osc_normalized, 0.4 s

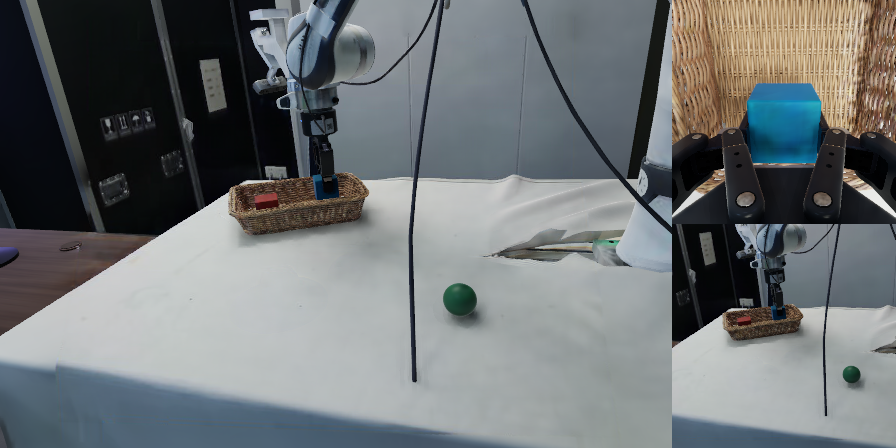R 589 -226 68, -1 -1 -100, 45 -90 1, 50. Camera 273 653 350, 30 -88 -38, -95 -29 -9

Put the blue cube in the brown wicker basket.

[-0.001, -0.007, -0.107, 0.000, 0.000, 0.000, 0.75]
